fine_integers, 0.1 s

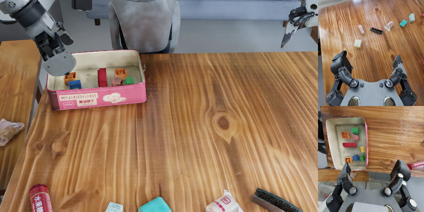R 376 -158 163, -6 49 -87, 99 11 -1, 119. L 457 343 215, 78 -22 -59, -29 -96 -2, 121. Camera 992 -11 524, -78 6 -63, 6 100 1
37584,-15803,16282,-18153,-20134,-4716,11892,45736,34291,21494,26767,-4084,13595,12060

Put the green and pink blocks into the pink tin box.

38421,-16325,16867,-18230,-20106,-4814,12036,45736,34291,21494,26767,-4084,13595,12060
